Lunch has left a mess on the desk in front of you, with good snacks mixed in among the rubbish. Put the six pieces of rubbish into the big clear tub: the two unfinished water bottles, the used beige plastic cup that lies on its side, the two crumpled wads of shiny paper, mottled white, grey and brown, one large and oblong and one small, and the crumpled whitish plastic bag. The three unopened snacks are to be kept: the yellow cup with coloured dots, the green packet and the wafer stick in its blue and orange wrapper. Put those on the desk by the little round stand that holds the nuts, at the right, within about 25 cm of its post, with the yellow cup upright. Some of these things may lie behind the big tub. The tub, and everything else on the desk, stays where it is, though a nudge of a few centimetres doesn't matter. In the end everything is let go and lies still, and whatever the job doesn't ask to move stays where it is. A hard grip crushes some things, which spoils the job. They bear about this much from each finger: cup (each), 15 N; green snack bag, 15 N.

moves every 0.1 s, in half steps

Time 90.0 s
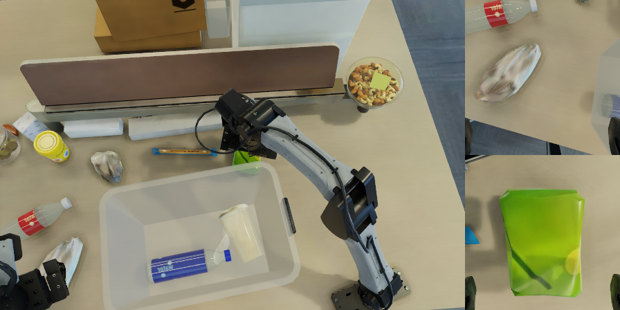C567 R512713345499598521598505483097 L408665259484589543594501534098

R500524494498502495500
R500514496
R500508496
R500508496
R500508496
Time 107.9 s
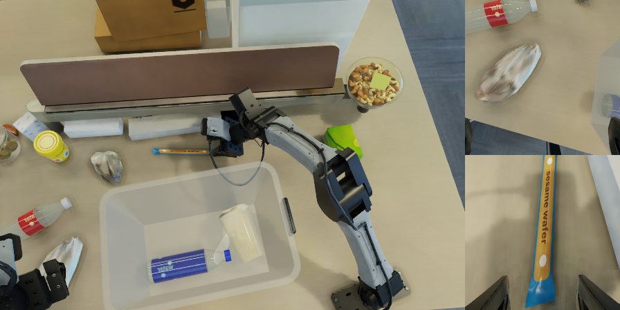C567 R485729353429570494492500600049 L408665259484589543594501534098

R484538496496504494500
R485526501
R489516506
R491514507
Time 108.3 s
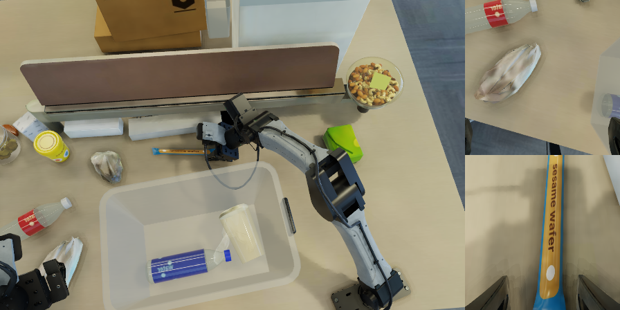C567 R482733352429570493492502600049 L408665259484589543594501534098

R493516508
R493518506
R492518505
R496514505
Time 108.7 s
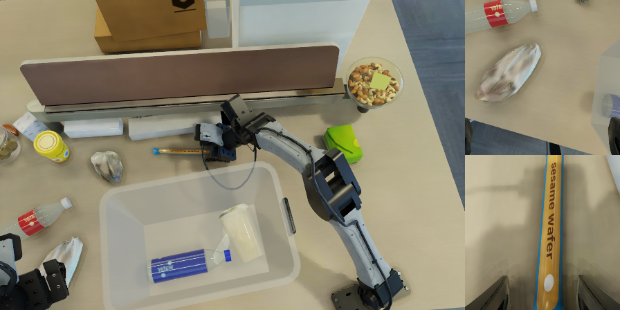C567 R481736352429570493493502600049 L408665259484589543594501534098

R498508506
R502504505
R504502506
R504504506
R504504506
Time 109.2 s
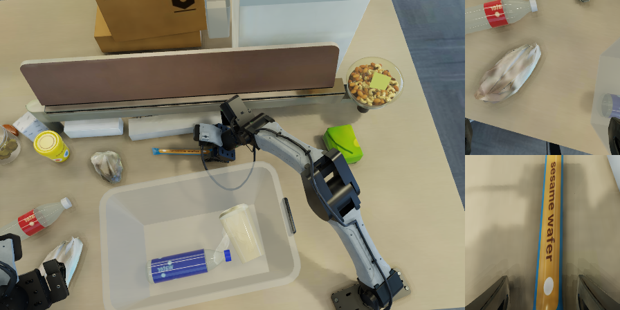C567 R480736352430571494493502600049 L408665259484589543594501534098

R502502505
R503502503
hold
R502502501500500500494
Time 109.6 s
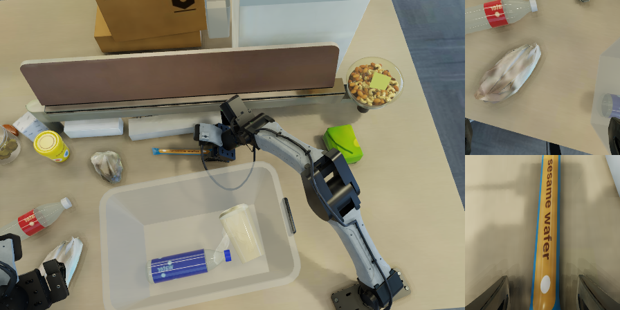C567 R480736352430571495494501600048 L408665259484589543594501534098

R502502501500500500494
R500500500500500500488
R501500498500500500488
R501500498500500500488
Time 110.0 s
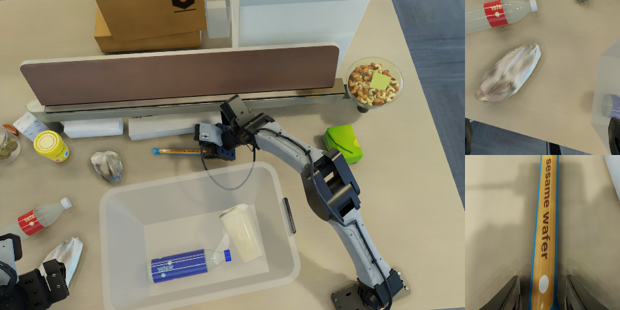C567 R481736353430572495494501600032 L408665259484589543594501534098

R501500498500500500488
R501500498500498500488
R501500498500498500488
R501500498500498500488
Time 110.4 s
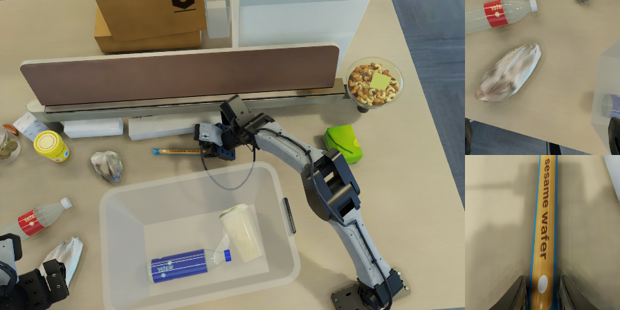C567 R480736353430572495494501600025 L408665259484589543594501534098

R501500498500500500488
R501500498500498500494
R501500498500498500494
R501500498500500500494
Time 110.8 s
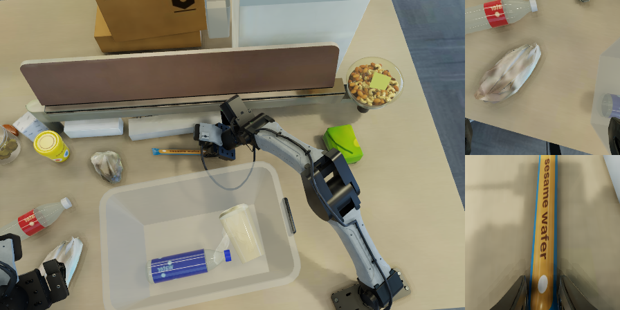C567 R480736353430572495494501600025 L408665259484589543594501534098

R501500498500500500504
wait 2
R504482500
R507462503503500503500
R534438496500504500500
R558414488498508499500
R577404484500512500500
R585404496505516504500
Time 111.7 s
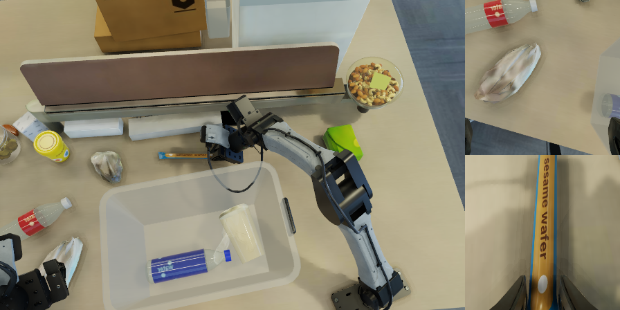C567 R488730348433574493496506600025 L408665259484589543594501534098

R588414499507520505500
R562436505507516505500
R562446500506518502500
R570450497506520502500
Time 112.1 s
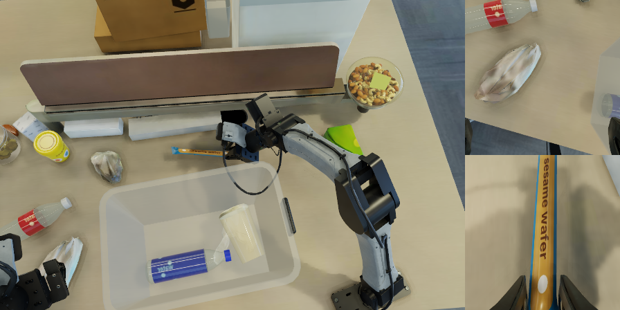C567 R499724345432573498503504600025 L408665259484589543594501534098

R588444493506524502500
R564444505507520505500
R565444503507522505500
R570454495505522504500
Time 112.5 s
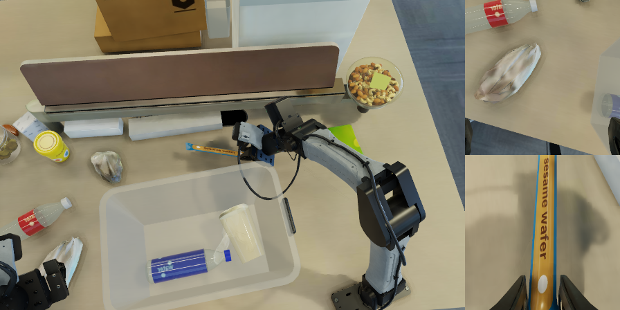C567 R509720343432573505511503599025 L408665259484589543594501534098

R590458488504526501500
R566456502506522502500
R565456499507522503500
R572464491506524502500
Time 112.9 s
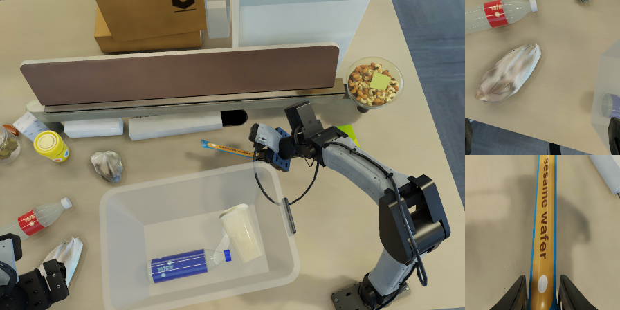C567 R520717340433573512520503598025 L408665259484589543594501534098

R589466485504528501500
R565464497506522502500
R565466497506522502500
R573472489504524501500
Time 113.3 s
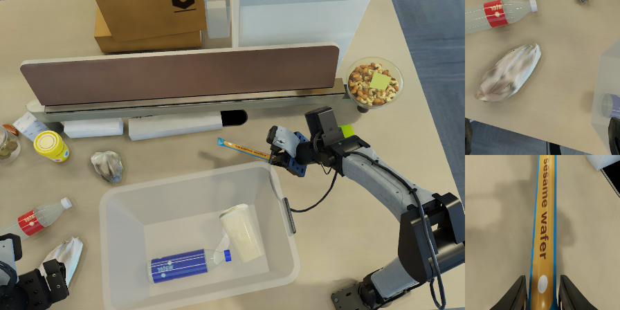C567 R529714338434573518528502596025 L408665259484589543594501534098

R592472484504528500500
R567470493506522500500
R566474491504522500500
R576484482502524501500
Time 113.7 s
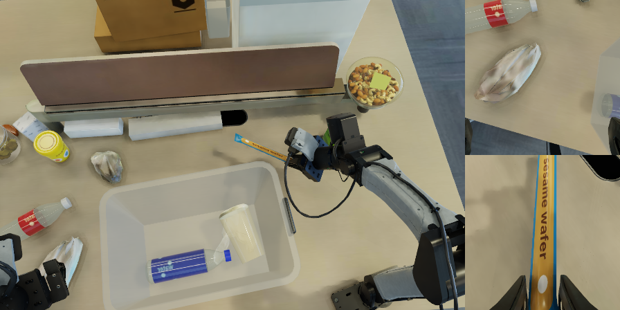C567 R541712335437573526539500592025 L408665259484589543594501534098

R592484477501528498500
R568482485503522499500
R565482486504520500500
R576488482503522499500
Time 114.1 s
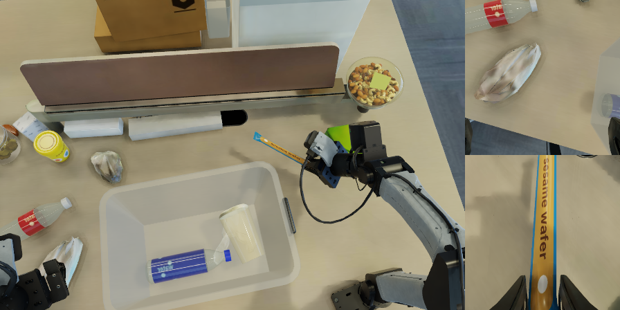C567 R552710332441573533549500587025 L408665259484589543594501534098

R592488477501526498500
R564484484504518500500
R561488485504516500500
R570492480503518499500
